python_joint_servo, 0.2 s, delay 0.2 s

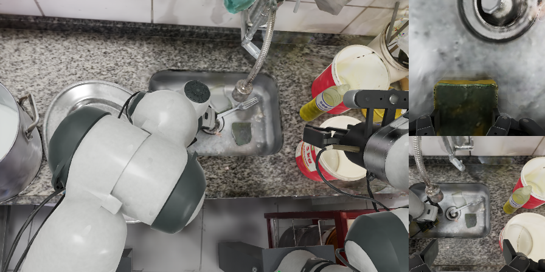R joints 9 -63 6 -163 -1 127 13, 344 -231 507, 46 0 -89, 0 -100 0, 89. L joints -32 47 2 -117 2 159 19, 459 40 7, -6 8 -100, -79 -61 1, 65. Camera 181 123 1084, 24 -16 -96, -4 -99 16
right.servo_j([0.154, -1.093, 0.113, -2.851, -0.009, 2.218, 0.227])
right.gripper.move(0.089)
left.servo_j([-0.566, 0.826, 0.029, -2.047, 0.036, 2.776, 0.329])
left.gripper.move(0.065)

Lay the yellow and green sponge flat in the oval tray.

left.servo_j([-0.472, 0.655, -0.047, -2.054, 0.010, 2.651, 0.413])
left.gripper.move(0.024)
